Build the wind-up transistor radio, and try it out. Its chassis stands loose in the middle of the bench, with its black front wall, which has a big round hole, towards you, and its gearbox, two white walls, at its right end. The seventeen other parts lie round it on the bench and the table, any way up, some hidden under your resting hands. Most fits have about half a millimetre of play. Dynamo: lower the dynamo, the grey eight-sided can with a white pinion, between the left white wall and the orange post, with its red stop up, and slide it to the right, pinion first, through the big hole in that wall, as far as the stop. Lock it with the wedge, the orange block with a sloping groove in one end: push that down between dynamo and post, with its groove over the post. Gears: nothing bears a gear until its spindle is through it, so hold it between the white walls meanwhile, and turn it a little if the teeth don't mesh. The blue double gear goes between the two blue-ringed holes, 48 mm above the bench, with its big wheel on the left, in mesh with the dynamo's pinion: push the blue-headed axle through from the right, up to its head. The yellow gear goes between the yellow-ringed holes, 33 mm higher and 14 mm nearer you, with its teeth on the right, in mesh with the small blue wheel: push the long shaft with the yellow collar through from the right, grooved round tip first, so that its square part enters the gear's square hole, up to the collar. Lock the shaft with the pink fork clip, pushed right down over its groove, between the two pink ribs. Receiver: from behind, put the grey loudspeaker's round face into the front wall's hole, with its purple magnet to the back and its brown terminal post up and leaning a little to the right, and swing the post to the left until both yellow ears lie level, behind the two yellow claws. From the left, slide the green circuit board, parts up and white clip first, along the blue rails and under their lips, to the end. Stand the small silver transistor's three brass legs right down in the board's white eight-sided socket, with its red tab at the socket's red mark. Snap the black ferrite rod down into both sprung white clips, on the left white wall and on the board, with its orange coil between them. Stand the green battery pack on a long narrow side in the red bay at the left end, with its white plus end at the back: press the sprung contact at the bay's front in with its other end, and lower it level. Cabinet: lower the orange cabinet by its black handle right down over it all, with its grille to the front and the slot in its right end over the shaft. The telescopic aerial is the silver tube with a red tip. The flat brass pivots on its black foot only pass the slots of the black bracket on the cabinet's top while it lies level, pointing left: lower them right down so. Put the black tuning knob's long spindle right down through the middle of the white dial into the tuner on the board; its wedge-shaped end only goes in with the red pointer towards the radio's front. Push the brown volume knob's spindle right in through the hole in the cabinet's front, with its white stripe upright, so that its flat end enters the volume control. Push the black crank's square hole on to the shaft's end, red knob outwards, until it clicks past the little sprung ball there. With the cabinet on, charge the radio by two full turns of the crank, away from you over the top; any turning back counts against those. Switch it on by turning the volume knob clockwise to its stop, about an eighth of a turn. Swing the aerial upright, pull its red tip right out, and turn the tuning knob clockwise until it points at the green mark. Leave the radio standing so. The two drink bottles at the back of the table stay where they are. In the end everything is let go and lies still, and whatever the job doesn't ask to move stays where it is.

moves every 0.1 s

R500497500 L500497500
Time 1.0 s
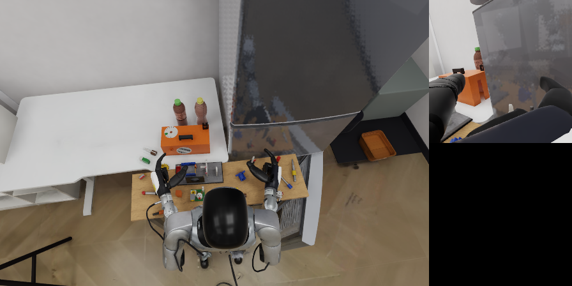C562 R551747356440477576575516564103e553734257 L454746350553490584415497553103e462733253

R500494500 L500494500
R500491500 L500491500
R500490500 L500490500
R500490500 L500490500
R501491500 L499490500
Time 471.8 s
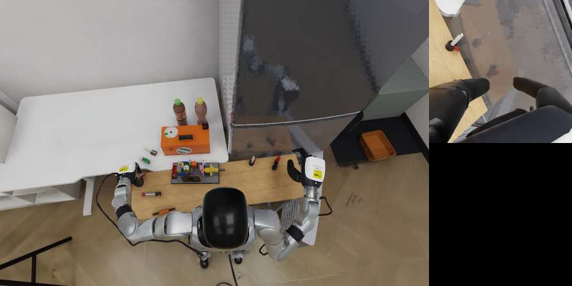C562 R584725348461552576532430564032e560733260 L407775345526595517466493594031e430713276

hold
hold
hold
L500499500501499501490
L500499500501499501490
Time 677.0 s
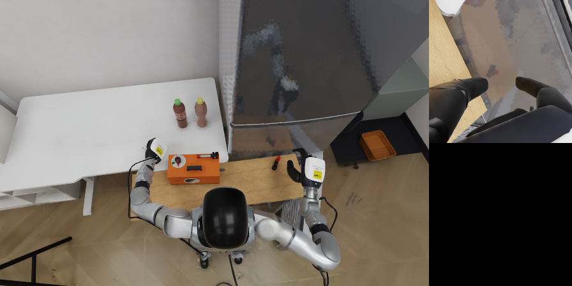C562 R584725347461552576532430564038e585694254 L419773376460585534552491585023e434710297

L500480496501500499490
L498477492
L490479483503501501490
L486483477504503502490
L483485475504503503490
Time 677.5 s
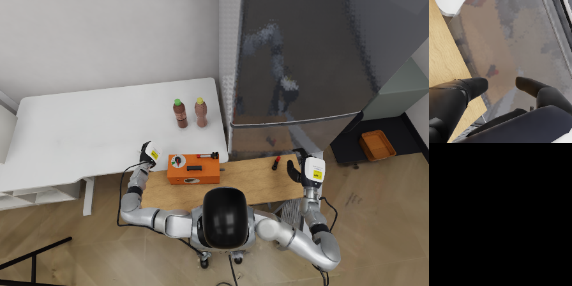C562 R584725347461552576532430564038e585694254 L415768368458584533552493585023e429705290

L484485475504505503490
L485487474504507504490
L483488471504508505490
L488489480504506504490
L491489478504508505490
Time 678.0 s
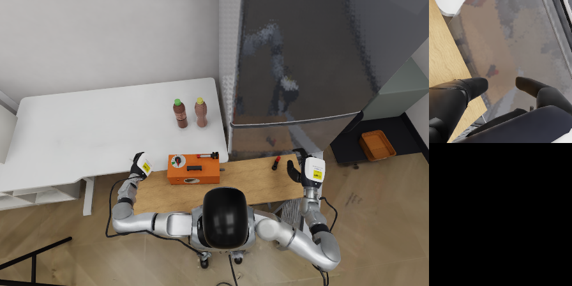C562 R584725347461552576532430564038e585694254 L407765354456581540561495579023e426697280

L493491472502512506490
L492491468501513507490
L500492467500516507490
L507494464499518506490
L507496474499514505490
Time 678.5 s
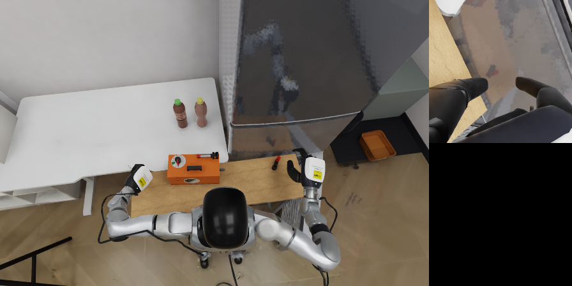C562 R584725347461552576532430564038e585694254 L407762340459577549577500564023e425692275

L512497475498515503490
L517499471496517503490
L513500474496514503490
L518501475496514501490
L522503472495516500490
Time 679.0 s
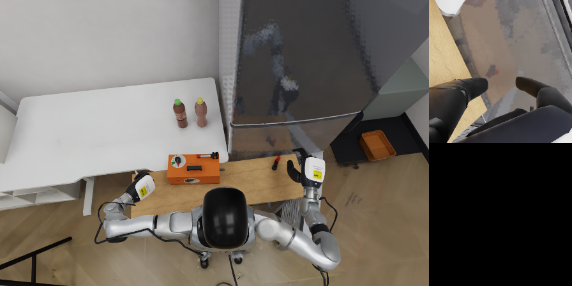C562 R584725347461552576532430564038e585694254 L413760333468578554587502549023e425688274

L519504472494514500490
L522504472494514499490
L526504470494515499490
L524505471494514499490
L527505471493514497490
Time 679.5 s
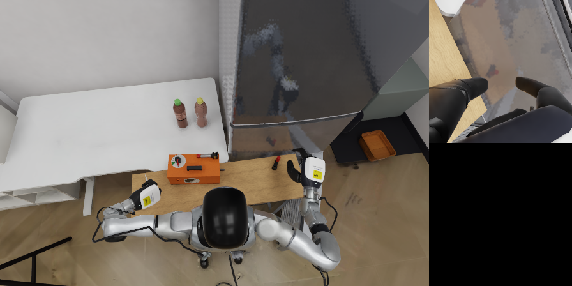C562 R584725347461552576532430564038e585694254 L424760323483581556597502526023e426684274

L529505470492515496490
L528505469492514496490
L530505469492514495490
L532505468492514494490
L532505468492513494490
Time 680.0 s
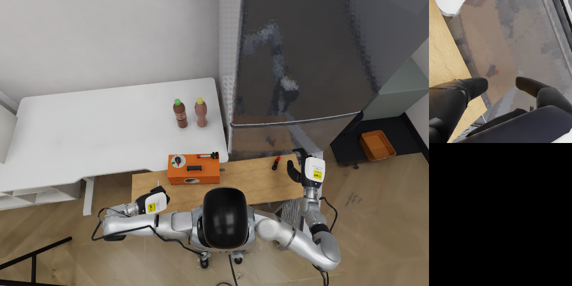C562 R584725347461552576532430564038e585694254 L437759316500585553600496505023e426682274

L533505469493511495490
L534504470493508496490
L534504472494506496490
L527504476495504497490
L522504485496502498490
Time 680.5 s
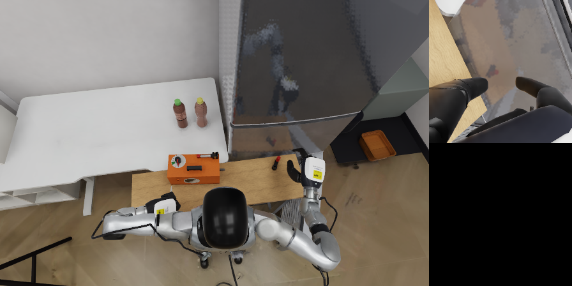C562 R584725347461552576532430564038e585694254 L449759310510586550599491495023e427681275

L518504491496501499490
L517505494496500499490
L515505494496500499490
L510505492496500499490
L506503493497501499490
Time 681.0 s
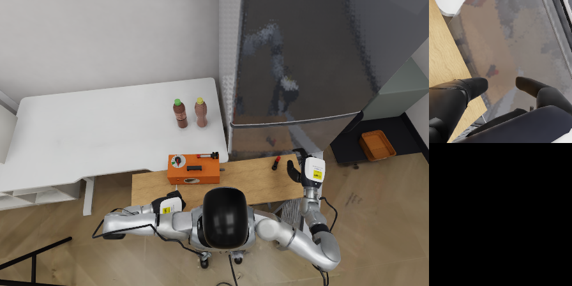C562 R584725347461552576532430564038e585694254 L455759312511586550599490495023e427680275

L503501495498501499490
L503500497499501499490
L503500497499501499490
L503500497499501500490
L503501494
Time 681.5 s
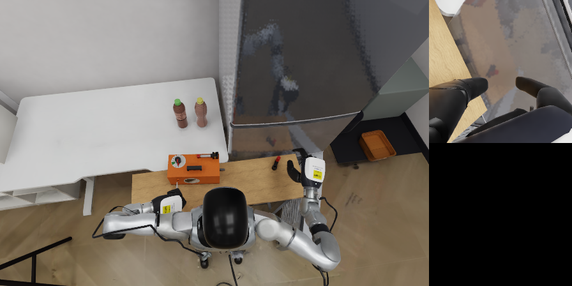C562 R584725347461552576532430564038e585694254 L455758314512584552599491493023e427680275

L502503492
L502504491
L501504491
L501504491
L501504491497500499490
L501504492
L501503494
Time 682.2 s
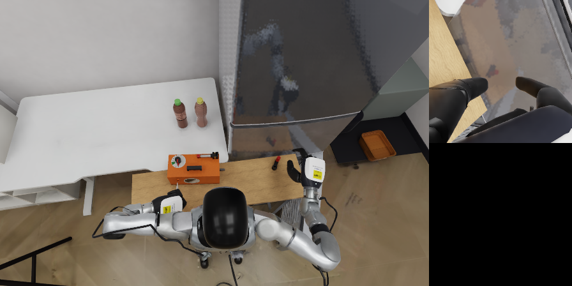C562 R584725347461552576532430564038e585694254 L456758313512585551599490493023e427680275

L501502496
L500501498
hold
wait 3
L501499502502501498490
L501498505503502496490
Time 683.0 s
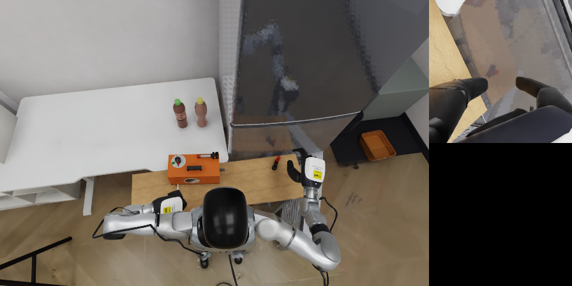C562 R584725347461552576532430564038e585694254 L456759312513585550599489492023e427680275

L501497506504502496490
L499497509503501498490
L499497509
L499498508
L499498506
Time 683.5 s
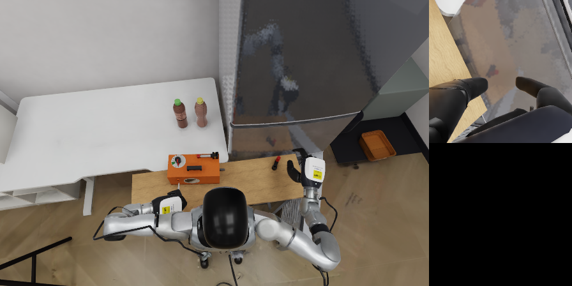C562 R584725347461552576532430564038e585694254 L457759314518584552598486489023e426683275

L499498505
L499498505
L499498505
L499498505
L499498504
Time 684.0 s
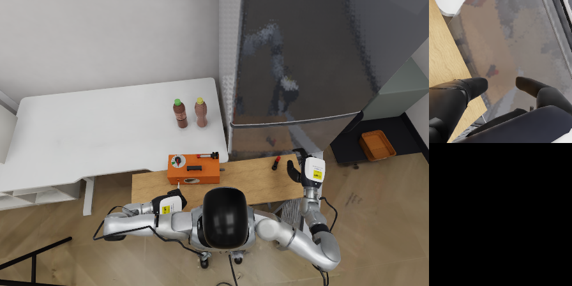C562 R584725347461552576532430564038e585694254 L457758314517583552598486490023e426683275

L499499502
hold
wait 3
L500500501499500499490
L499501501498499499490
L499501502
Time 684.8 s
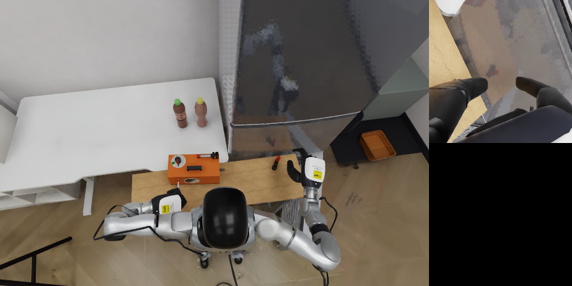C562 R584725347461552576532430564038e585694254 L456758315517584552598485490023e426683275

L499501502
L500501503
L500501503
L500500503
L500500503
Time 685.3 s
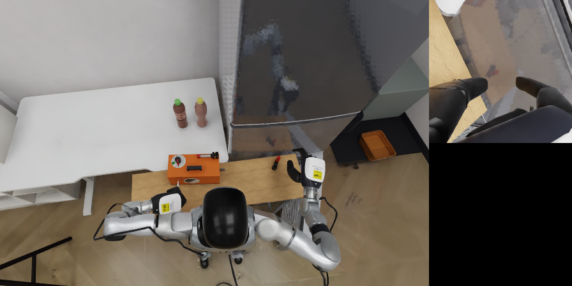C562 R584725347461552576532430564038e585694254 L456758316517584552598485491023e426683275

L500500503
L500500504
L500500504
L500500506
L500500506
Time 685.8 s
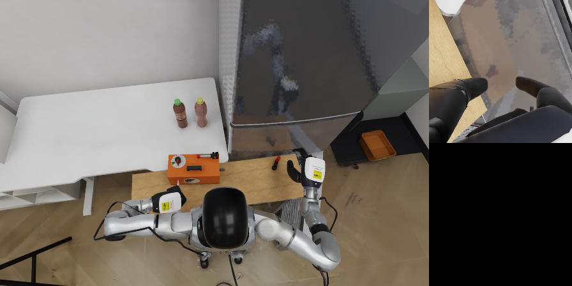C562 R584725347461552576532430564038e585694254 L456759317517584551598485491023e426683275

L500500506
L501499505
L501499504
L501499502
L501499502
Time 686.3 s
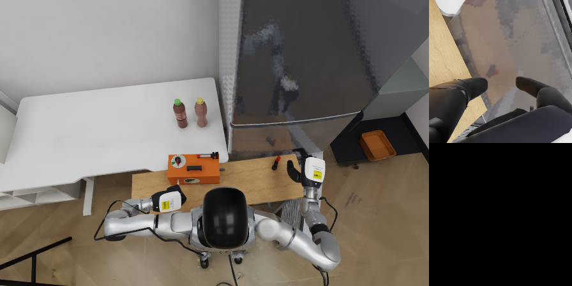C562 R584725347461552576532430564038e585694254 L456759318517584551598485491023e426684275

L501499502
L501499502
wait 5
L500499503
L500499506
L500500507
L499501505
